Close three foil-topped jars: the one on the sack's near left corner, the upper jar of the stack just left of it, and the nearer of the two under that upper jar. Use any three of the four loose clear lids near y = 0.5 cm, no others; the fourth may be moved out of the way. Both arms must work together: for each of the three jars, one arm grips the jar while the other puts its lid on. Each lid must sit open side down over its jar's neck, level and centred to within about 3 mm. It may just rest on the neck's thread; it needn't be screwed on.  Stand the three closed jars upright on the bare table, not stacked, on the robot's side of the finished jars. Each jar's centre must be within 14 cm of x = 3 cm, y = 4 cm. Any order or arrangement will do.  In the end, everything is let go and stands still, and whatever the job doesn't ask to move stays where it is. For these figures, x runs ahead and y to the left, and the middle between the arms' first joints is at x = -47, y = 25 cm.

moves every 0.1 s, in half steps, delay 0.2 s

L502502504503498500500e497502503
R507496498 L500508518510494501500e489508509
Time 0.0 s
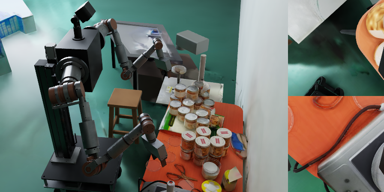C535 R523794522528596497555481418072e448768493 L546794747528596497555482419072e473775723

R507494498 L501514533518490497500e480516514
R504496498 L503518545528486495500e468524522
R504496498 L504520554536484492500e458528530
R504498498 L506516555541484486500e449532535
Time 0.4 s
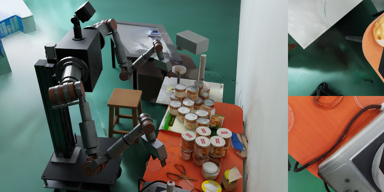C535 R523794522528596497555481418072e448768493 L547796751530595508560488421072e470777725

L508508549545488481500e442532540
L513500535548496478500e437532543
L514492515548502472500e430530545
L512486486544510467500e423526547
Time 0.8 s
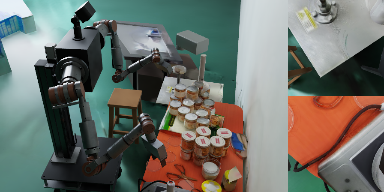C535 R523794522528596497555481418072e448768493 L551798762539583540568503426072e459783733

L509482455540520463500e417522547
L499484418534532463500e414518548
L486488388527540462500e414512548
L469496368517544467500e418506543
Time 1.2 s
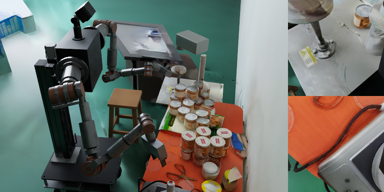C535 R523794522528596497555481418072e448768493 L554793755564553556562508422072e444788742

L450502349512548474500e421502540
L435506349507546477500e429498534
L421508350503546481500e433494532
L417508366498542487500e441492529
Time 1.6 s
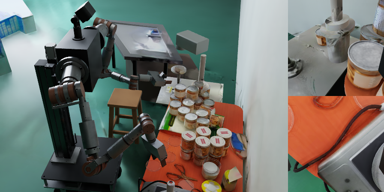C535 R523794522528596497555481418072e448768493 L548792725590527534534505406072e427790751

L422510391497536492500e452492522
L439504421497526495500e464494517
L461502459498514499500e479496509
L483502486e490498505
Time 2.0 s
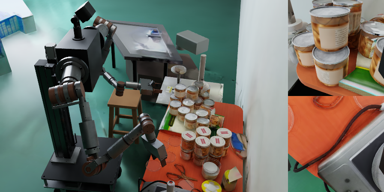C535 R523794522528596497555481418072e448768493 L532793698598518506505501400072e416788756

hold
L499498504
L499498504
hold
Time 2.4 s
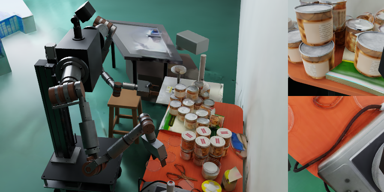C535 R523794522528596497555481418072e448768493 L529793693598518500500501400072e416788757

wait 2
L516514472500510497500e521504503
L547550411498534496500e569512512
L569582386498548499500e604512520
L557568425500536503500e585506515
L529530475502514501500e539502507
L507502498
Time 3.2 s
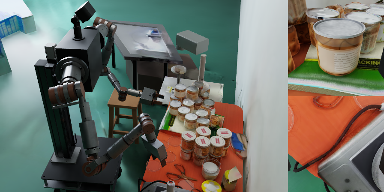C535 R523794522528596497555481418072e448768493 L538805676596517476475500403072e427790760

hold
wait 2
R500500503500502500500e502502504
R501506508502510501500e505504512
R503512515500520503500e512508523
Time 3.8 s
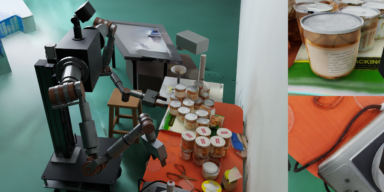C535 R523794522528596497555481418072e449768494 L540807675595518473473500404072e431790761

R505518525500526503500e518512537
R507520535502532504500e522514548
R506518542500538503500e527514558
R509514550499544502500e531514566
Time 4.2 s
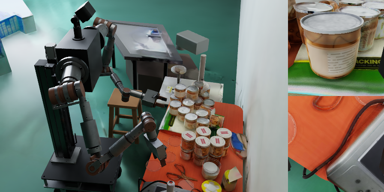C535 R524796525525596492540482410072e451770499 L540808675595518473473500404072e431790761

R510510559497546500500e534510574
R511504564495546496500e534508577
R511494570494546492500e534504580
R511486570494544489500e533498578
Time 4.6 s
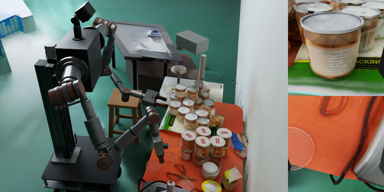C535 R526800535520596483507481402072e458772513 L540808675595518473473500404072e431790761

R511476570493544486500e532494580
R509470569493542484500e530490579
R511464567493538481500e527488573
R509462560494534479500e523486565
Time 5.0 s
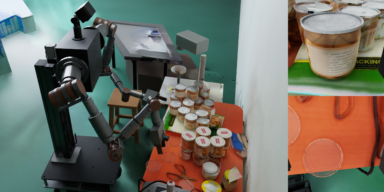C535 R528796549520593470471477407072e464772530 L540808675595518473473500404072e431790761

R507464551494528479500e518486553
R505466544496522483500e515486544
R504472532498514487500e510490535
R503484518499508492500e504494520
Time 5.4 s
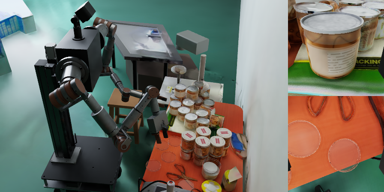C535 R529789560525588460446479419072e469769542 L540808675595518473473500404072e431790761

R501494508e502498507
hold
hold
hold
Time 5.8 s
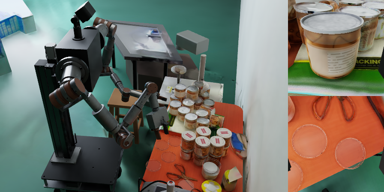C535 R530786563527587458440481422072e470768546 L540808675595518473473500404072e431790761

hold
R500502500498502499500e499500502
R501512498492504493500e494504498
R504524498486504488500e488508495
R505534497479504485500e484512491
R505542497476504479500e479514490
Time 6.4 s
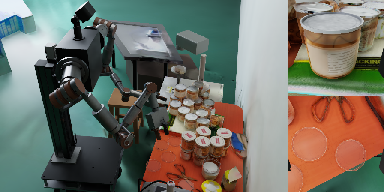C535 R530788564529584455438480424072e469769546 L540808675595518473473500404072e431790761

R508546499474500472500e475516486
R509548505472494465500e473518482
R506548511471488460500e472518481
R504548520473480458500e470518480
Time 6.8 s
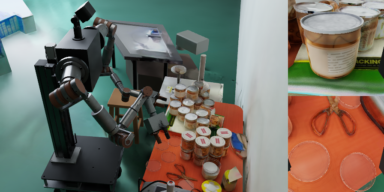C535 R532796564543568441433480429072e465771544 L540808675595518473473500404072e431790761

R500546531478474458500e470516480
R492546543483466459500e471516478
R484544555487458460500e473514477
R477544564492454464500e474512478
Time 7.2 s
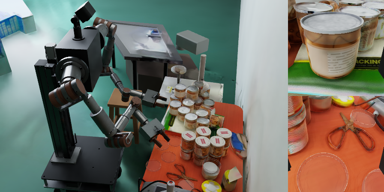C535 R534806570571538441439489421072e459775540 L540808675595518473473500404072e431790761

R467542566495454472500e477510480
R461542567497452476500e480508480
R457540563499456483500e483506483
R459534551500462487500e486506485
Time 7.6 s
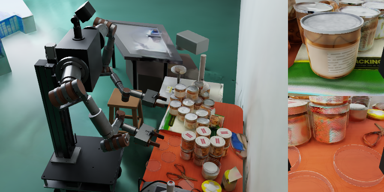C535 R528815583594514468468498405072e454777535 L540808675595518473473500404072e431790761

R466526539501472493500e491504489
R478516523500484497500e495502493
R491506508501494498500e497500497
hold
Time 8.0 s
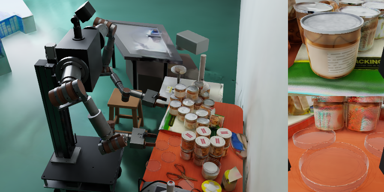C535 R521821593599506491491500400072e451778532 L540808675595518473473500404072e431790761

hold
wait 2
L520518496e512502486
L553554487e536502470
L559560490e541502467
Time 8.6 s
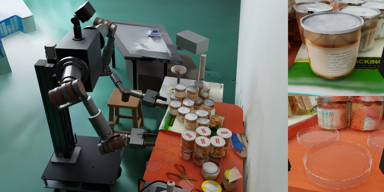C535 R520822593600506493493501400072e451778532 L541809675595518473472500404072e432790760

L532528496e520500483
L508504499
hold
hold
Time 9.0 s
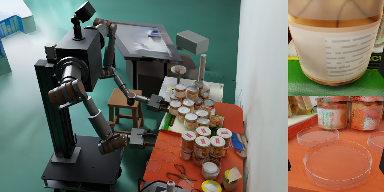C535 R520822593600506493493501400072e451778532 L549817673595518473473500404072e437790756

hold
R501502498e501500498
R502506494e500500497
R504508493e500500497
R503506497e500500497
R501502498
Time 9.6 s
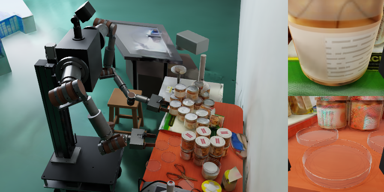C535 R521822593600506493493501400072e451778532 L549817673595518473473500404072e437790756

hold
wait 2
R503502500 L501500498
R506506500 L504500498
R506506500 L506498500
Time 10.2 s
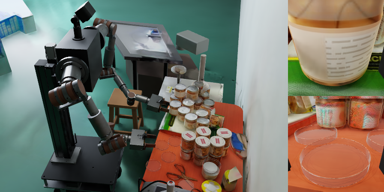C535 R521823593600506493493500400072e451779532 L549817673595518473473500404072e437790756

R506506500 L504500498
R506506500 L504500498
R506504500 L504500498
R506504500 L504500498
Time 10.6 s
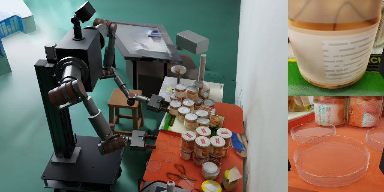C535 R522825592600506493493500400072e451779532 L550817673595517473472500404072e437790755

R506504500
R504502498 L503500500500498500500
R503502500 L504500498e516500503
R506502500 L504500498e519500506
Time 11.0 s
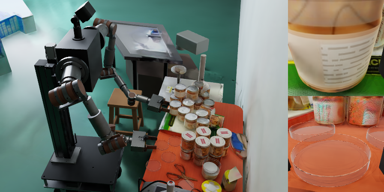C535 R523826591600506493493500400072e451779532 L550817672595517473472500404072e438790755

R506502500 L503500497
R506500500 L504500498
R506500500 L504498498
R506502500
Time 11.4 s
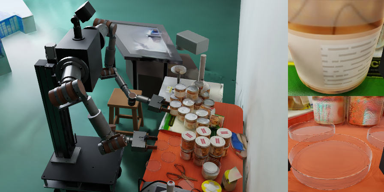C535 R523826591600506493493500400072e451778532 L551817672595518473473500404072e440790755

R506502500 L503500500500498500500
R506502500 L504500498
R504502501 L504500498
Le512500505
